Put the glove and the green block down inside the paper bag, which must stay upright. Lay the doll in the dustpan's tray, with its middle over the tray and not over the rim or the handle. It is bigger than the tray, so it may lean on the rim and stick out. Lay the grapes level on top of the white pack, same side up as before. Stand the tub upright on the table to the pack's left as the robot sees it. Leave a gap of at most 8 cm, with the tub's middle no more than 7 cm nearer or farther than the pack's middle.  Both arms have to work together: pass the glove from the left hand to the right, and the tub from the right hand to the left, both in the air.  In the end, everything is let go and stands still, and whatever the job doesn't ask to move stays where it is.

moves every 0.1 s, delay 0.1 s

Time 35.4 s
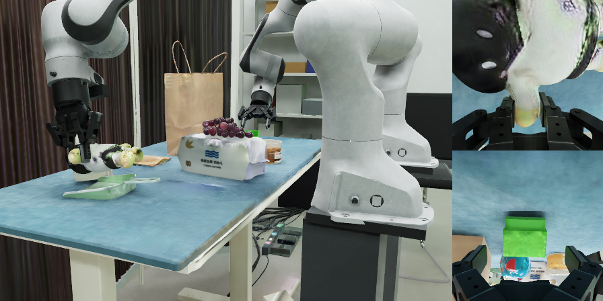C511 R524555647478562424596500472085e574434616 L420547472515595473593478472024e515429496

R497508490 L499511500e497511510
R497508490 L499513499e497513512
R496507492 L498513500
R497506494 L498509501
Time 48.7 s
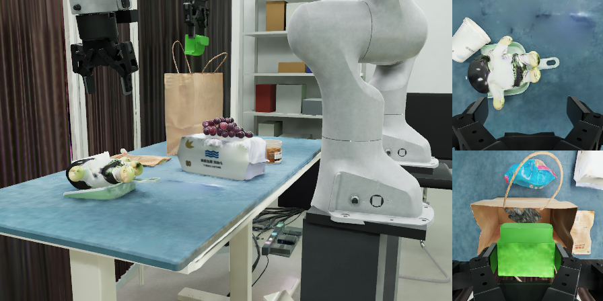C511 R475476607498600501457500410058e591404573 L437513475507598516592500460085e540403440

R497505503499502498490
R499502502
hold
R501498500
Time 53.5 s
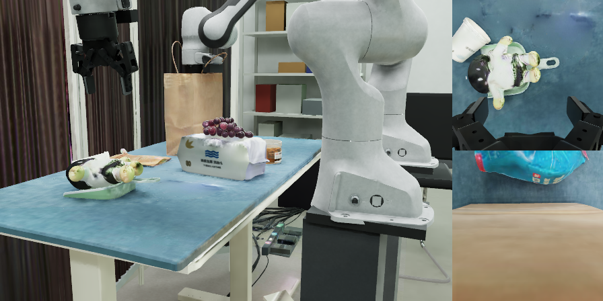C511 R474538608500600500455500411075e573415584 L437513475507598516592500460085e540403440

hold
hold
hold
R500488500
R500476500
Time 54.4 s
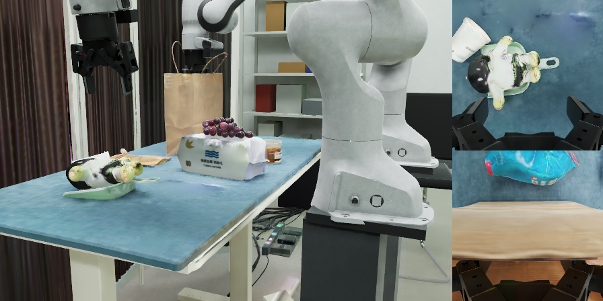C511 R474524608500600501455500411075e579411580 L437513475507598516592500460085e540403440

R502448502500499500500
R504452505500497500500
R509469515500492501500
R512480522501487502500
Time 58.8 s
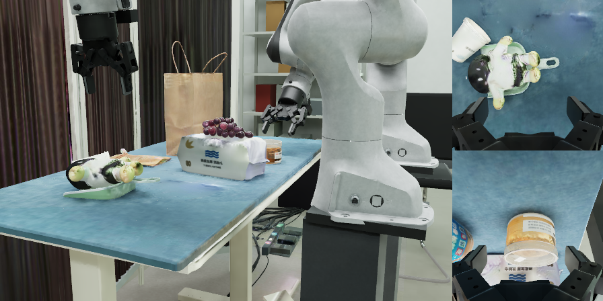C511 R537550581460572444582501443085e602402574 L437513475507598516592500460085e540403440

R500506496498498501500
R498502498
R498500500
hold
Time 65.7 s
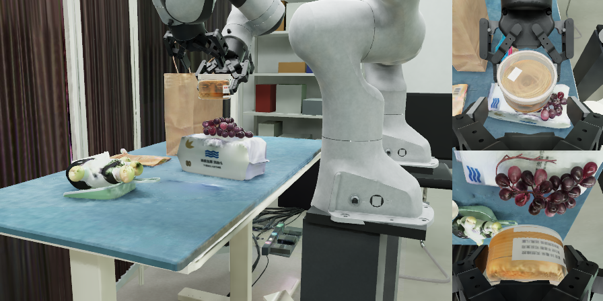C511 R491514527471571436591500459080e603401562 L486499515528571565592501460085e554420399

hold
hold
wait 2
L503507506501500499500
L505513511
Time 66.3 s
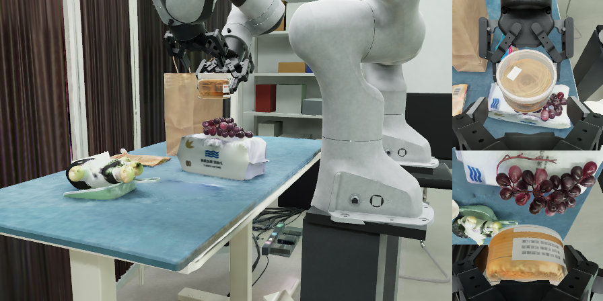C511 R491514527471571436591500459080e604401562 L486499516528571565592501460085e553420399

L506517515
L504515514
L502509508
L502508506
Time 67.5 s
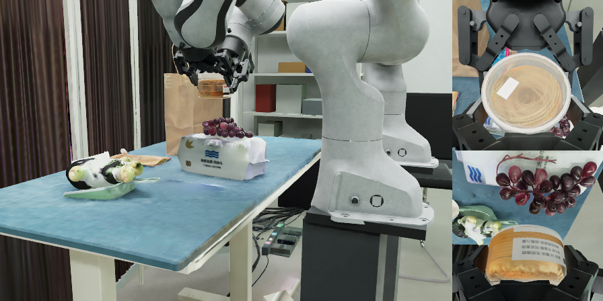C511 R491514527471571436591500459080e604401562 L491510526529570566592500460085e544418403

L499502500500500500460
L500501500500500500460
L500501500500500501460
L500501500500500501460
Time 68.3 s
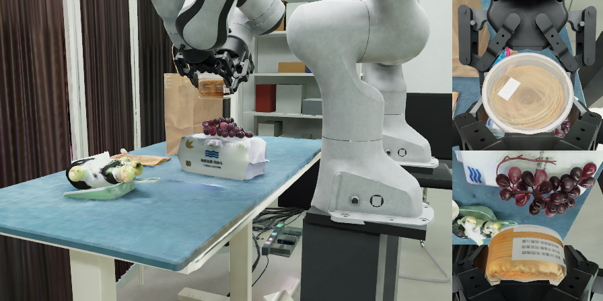C511 R491514527471571436591500459080e604401562 L491510526528570566592501460080e543418403

hold
R502494504
R504491510
R509486517 L500498501
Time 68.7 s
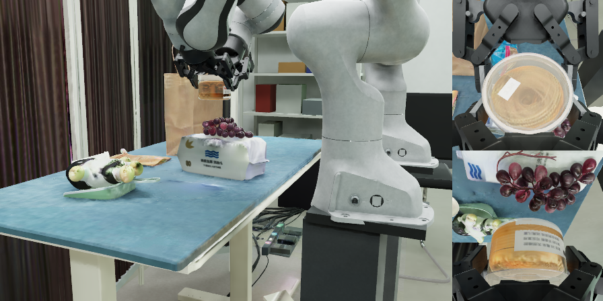C511 R491512528471570435591500459085e605401562 L491511526528570566592501460080e544418404

R511483521 L501498501
R511484520 L495498489
R512488517 L489498477499500501490
R511493515 L485501467
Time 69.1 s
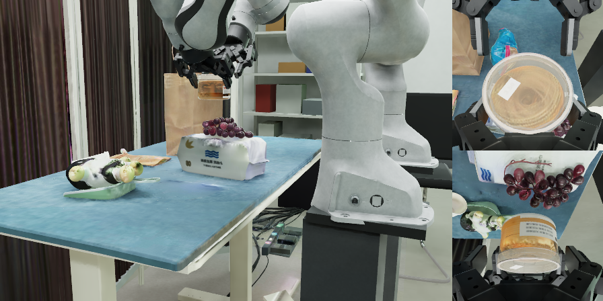C511 R494504536471570435591500459085e614401563 L490511523528570565592501460080e545418403

R511493515 L487503469
R512494515 L489509475
R512495514 L489513476
R512496515 L490520479
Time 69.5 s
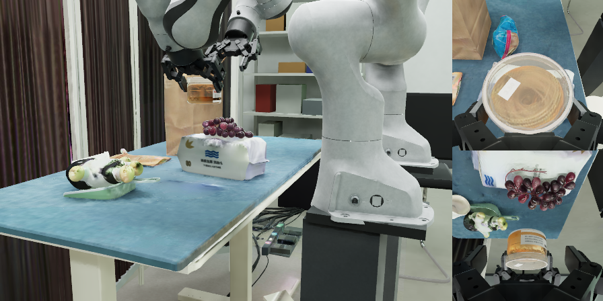C511 R498500542471570435591500459085e619401563 L484513511528571565592501460080e549419401

R512496515 L491524482
R513496515 L493528489
R513496515 L494530493
R513496515 L495532496
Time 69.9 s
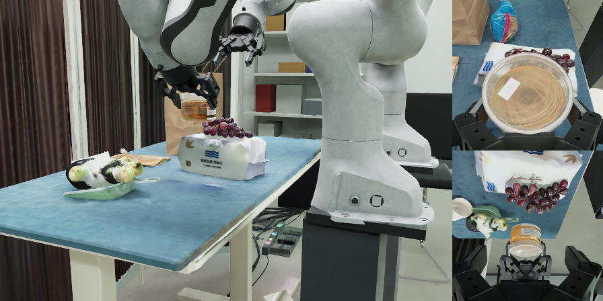C511 R502496548471570435591500459085e625401563 L482523504528571565592501460080e546419401

R512497515 L496532497
R512497514 L497532498
R513497514 L497532499
R513497515 L497532500
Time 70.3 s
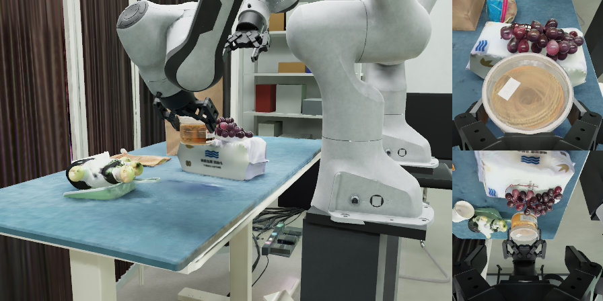C511 R506494554471570435591500459085e629402562 L481537502528571565592501460080e536421403

R513497515 L497532500
R513498515 L498532500
R512498514 L498530500
R509500509 L498519501
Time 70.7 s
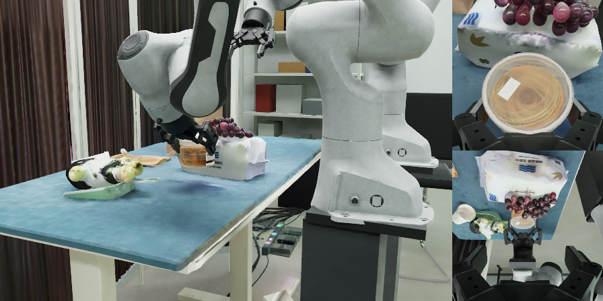C511 R510491560471570435591500459085e633403562 L481550502528571565592500460080e525424405

R507501506 L497515501
R507502506 L497515499
R507500508 L498518500
R507500507 L499514501
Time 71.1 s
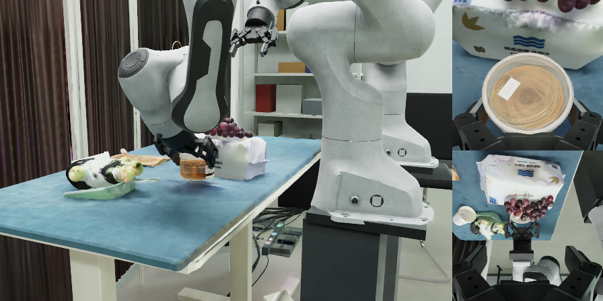C511 R513490563471570435591500459085e635403561 L481557502528571565592500460080e519428404

R505502503 L498509500
R505502504 L498504499500500500514
R505502505 L498501500500500500505
R506501506 L499500500500500500505
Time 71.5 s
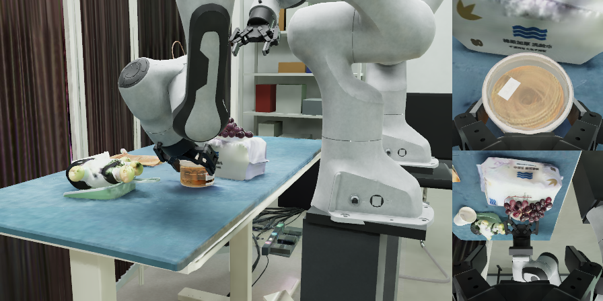C511 R514489565471570435591500459085e636404561 L481560502528570565592500460082e516431404

R506501506
R506501506
R505501505
R503502502
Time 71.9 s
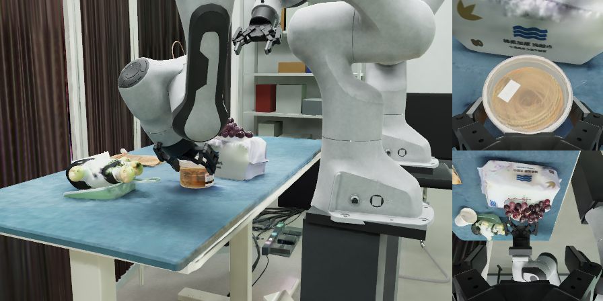C511 R516488567471570435591500459085e637404561 L480560502528570565592501460085e516431404

R501503500
R501503500
R501503500
R501503500
hold
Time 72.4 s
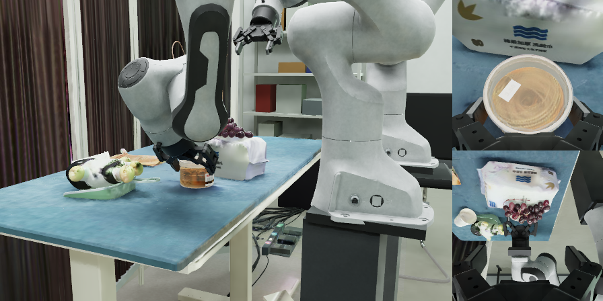C511 R517489568471571435591500459085e637404561 L480560502528570565592501460085e516431404

hold
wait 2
L497494494
L494487487
L492479481
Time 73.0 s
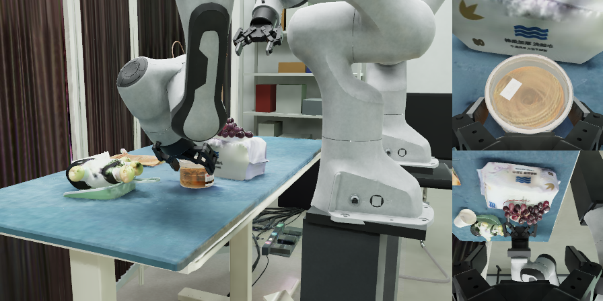C511 R517489568471571435591500459085e637404561 L479559501528571565592501460085e517430404

L493478481
L493471481
L492464480
L493457480
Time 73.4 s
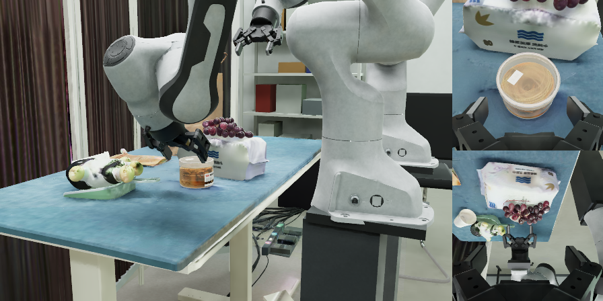C511 R517489568471571435591500459085e637404561 L476549493528571565592501460085e528425403

L495457483
L496456488
L496456489
L499474494
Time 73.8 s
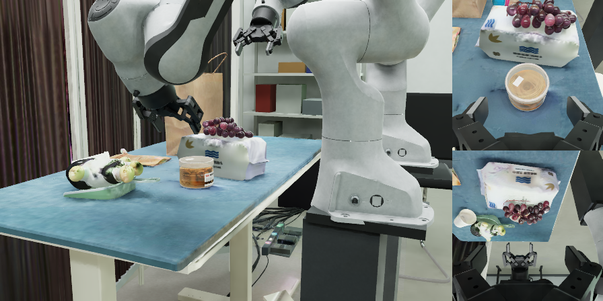C511 R517489568471571435591500459085e637404561 L473531486528571565592501460085e542419403

L501492499
L502503503e498498503
L500500502e499498503
hold
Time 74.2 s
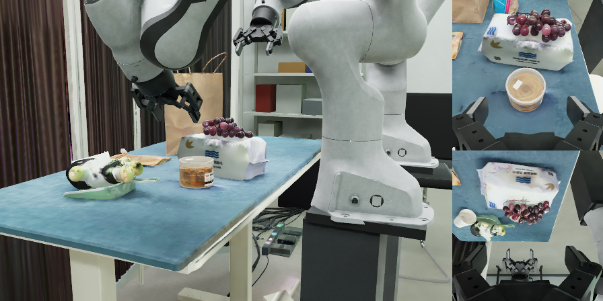C511 R517489568471571435591500459085e637404561 L473527485528571565592500460085e547417403

hold
hold
hold
hold
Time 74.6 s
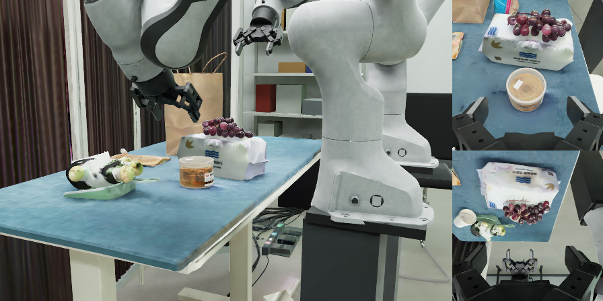C511 R517489568471571435591500459085e637404561 L473527485528571565592500460085e547417404

hold
hold
hold
hold
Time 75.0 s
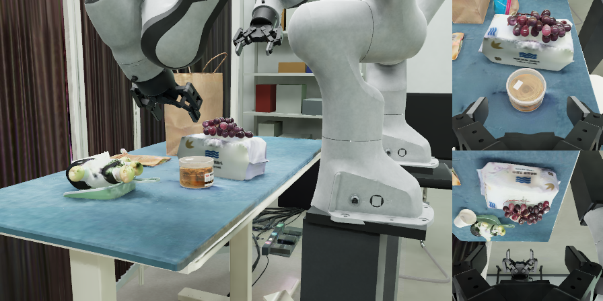C511 R517489568471571435591500459085e637404561 L473527485528570565592501460085e547417404

hold
hold
hold
hold
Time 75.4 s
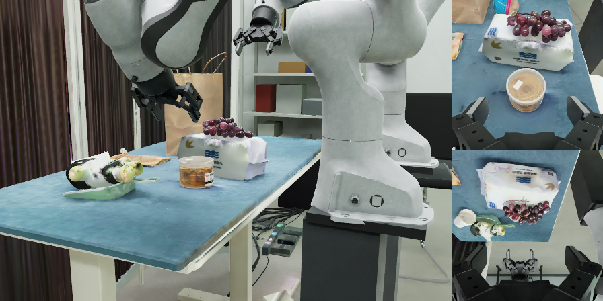C511 R517489568471571435591500459085e637404561 L473527485528570565592501460085e547417404

hold
hold
hold
hold
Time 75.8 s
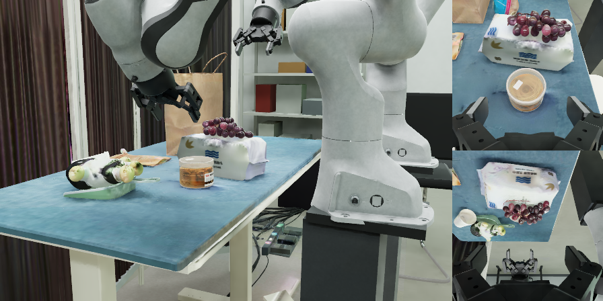C511 R517489568471571435591500459085e637404561 L473527485528570565592501460085e547417404

done
